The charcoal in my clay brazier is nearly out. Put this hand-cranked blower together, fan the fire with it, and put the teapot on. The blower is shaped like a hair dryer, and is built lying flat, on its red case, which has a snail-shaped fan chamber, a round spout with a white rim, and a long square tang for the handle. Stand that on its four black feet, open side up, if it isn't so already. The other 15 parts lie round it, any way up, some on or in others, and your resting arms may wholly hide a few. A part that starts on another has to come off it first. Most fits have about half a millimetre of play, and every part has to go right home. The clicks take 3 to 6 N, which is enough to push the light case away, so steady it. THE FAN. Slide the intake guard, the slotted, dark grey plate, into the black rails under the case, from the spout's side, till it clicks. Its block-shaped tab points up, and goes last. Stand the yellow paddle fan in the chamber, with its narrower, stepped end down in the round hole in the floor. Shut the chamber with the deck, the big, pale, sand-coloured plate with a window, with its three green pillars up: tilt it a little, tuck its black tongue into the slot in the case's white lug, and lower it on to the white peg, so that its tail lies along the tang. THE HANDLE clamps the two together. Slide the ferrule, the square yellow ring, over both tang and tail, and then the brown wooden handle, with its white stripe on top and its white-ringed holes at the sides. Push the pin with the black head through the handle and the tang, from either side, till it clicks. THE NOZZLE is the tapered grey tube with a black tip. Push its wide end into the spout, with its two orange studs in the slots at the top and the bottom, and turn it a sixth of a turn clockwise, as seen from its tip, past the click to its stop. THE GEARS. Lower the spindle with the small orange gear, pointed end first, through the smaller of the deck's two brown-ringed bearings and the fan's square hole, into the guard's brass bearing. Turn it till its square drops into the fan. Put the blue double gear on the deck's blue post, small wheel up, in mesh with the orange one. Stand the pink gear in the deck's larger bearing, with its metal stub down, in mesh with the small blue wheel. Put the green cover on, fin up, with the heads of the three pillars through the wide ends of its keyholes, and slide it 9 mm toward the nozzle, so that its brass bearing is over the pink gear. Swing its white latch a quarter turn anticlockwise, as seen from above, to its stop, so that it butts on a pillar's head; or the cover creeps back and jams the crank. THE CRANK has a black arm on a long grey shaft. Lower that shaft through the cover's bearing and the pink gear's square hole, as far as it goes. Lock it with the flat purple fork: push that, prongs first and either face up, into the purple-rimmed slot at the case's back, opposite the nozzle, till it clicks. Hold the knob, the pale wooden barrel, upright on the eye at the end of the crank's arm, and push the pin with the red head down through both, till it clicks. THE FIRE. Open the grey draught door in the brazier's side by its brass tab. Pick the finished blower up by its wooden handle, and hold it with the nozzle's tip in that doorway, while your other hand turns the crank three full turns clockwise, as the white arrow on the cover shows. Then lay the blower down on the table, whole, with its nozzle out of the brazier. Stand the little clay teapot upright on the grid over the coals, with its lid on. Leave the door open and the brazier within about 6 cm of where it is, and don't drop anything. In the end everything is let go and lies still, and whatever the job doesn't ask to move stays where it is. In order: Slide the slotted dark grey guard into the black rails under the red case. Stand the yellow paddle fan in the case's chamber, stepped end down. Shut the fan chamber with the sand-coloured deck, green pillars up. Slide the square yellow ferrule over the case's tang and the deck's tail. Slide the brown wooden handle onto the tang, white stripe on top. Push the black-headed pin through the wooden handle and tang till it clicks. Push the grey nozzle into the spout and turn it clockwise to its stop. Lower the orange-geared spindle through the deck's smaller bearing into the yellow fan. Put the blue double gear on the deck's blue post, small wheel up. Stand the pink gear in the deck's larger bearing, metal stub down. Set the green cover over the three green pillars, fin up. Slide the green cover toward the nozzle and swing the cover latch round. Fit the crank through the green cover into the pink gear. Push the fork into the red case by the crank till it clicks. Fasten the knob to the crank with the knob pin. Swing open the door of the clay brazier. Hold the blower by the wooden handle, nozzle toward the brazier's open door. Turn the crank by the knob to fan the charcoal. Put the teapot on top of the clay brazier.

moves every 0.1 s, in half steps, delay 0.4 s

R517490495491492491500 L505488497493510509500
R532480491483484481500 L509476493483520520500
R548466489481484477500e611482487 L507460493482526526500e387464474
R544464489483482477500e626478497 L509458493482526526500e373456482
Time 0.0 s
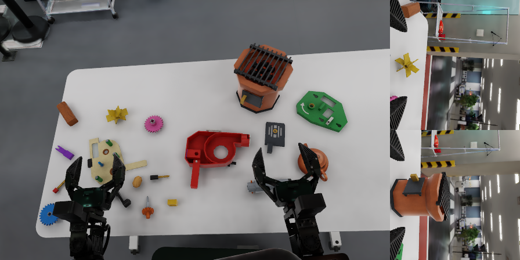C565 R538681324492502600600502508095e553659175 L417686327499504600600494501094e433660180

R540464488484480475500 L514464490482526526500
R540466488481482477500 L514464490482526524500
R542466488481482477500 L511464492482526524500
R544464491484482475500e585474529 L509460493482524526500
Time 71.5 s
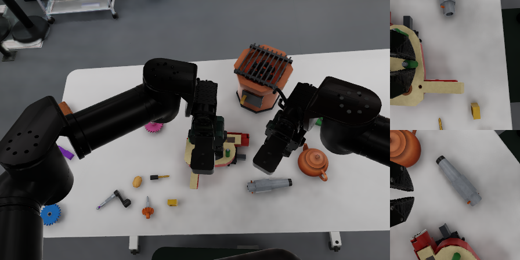C565 R539697319501600503419499559009e601613260 L493700317499599489401500511013e428612285

L499504508504498501490
L501506506508500499490
L500510500510500500490
L501512496512500498490
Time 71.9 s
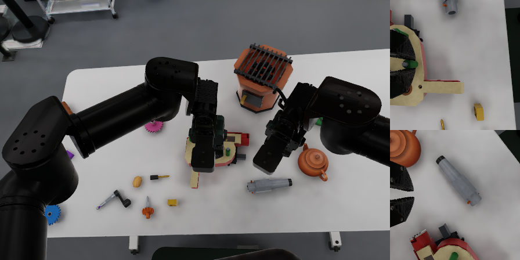C565 R539697319501600503419499559009e601613260 L493701319499599489401500511013e429612285

L501512494512500498490
L499512492510500498490
L499508494
L499504494
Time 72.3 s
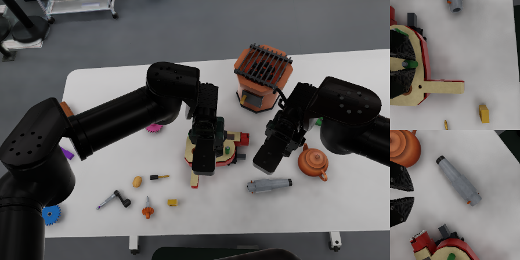C565 R539697319501600503419499559009e601613260 L493703320499600497401499511013e427613285

L499504496
L499504496
L499504496
L499504496
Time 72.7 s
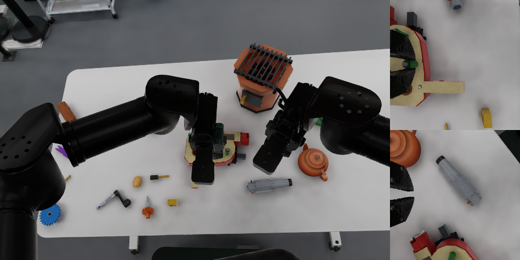C565 R539697319501600503419499559009e601613260 L493704320500600502401500511013e423614284

L499504496
L499504496
L501502496498500500514
L500500498498500500507
L500486498498500500505
L500470500
L502446502
L501430504
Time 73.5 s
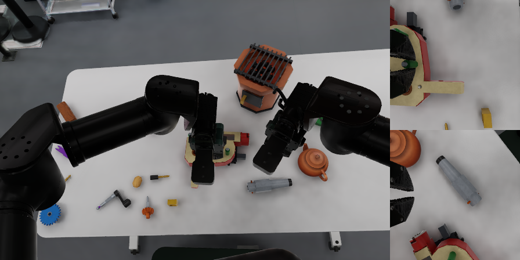C565 R539697319501600503419499559009e601613260 L493704320500600501401500511016e423613284

L503452507
L501480506
L500496502
L500496502
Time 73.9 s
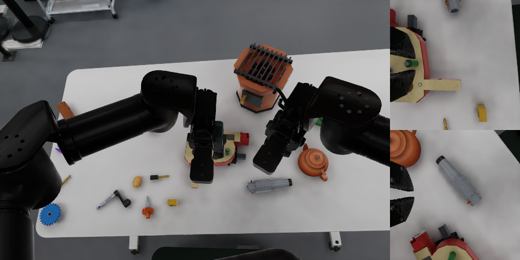C565 R539697319501600503419499559009e601613260 L493696319500600500401500511019e422611284

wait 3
R523500520 L500476500498500498500
R547500538 L498454498495498493500
R545498535 L500460502497500493500
R543496535 L500474500494500489500
R548498542 L501482494489500482500
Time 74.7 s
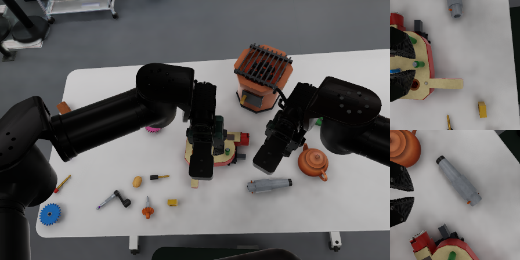C565 R539697319500600503419499558009e601613260 L493693319500600500401500511019e421609284

R561496552 L494480499487496480500
R539496534 L496490499490496488500
R512496516 L497486495487496482519
R495496503 L498478488480496473519
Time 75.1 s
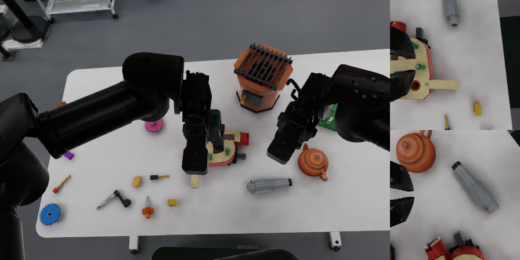C565 R550698327501600502419499558009e601612260 L493686318509599494401510511019e417607284

R493496503 L487478490479492468515
R495496503 L488480488479490468506
R498498502 L485486481478490470500
L485488479478490470500
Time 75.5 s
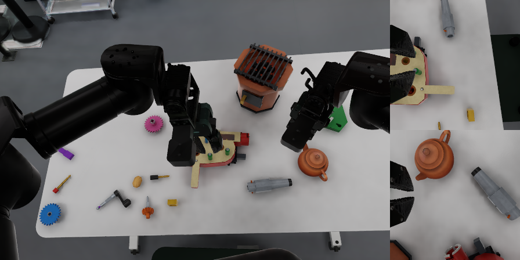C565 R555698331501600502419499559009e601611261 L493682316523596484403525507032e413608282

L485490477476488470500
L483494477476488470500
L484498475476486470500
L484498475476484470500
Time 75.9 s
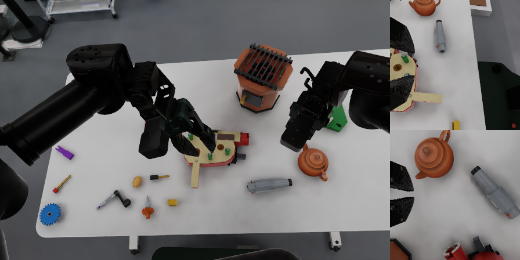C565 R555697331501600503419499559009e601611261 L491678312545585472411546496037e407611279

L482500475478484472500
L482500475478484472500
L482500473476482472500
L482502473476482474500
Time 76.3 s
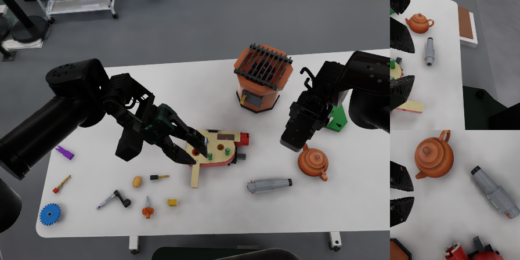C565 R555697331501600503419499559009e601610261 L489675307565567464425562479037e401617274

L480504471478480474500
L482502471478480474500
L481502469477480476500
L484502471477480476500
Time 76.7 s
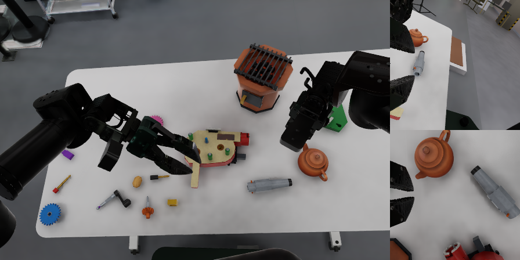C565 R555697331501600503419499559009e601610261 L485674302581546464442571460037e396623267

L482502471477478476500
L483504469475476476500
L481504469477476476500
L483504467477476478500
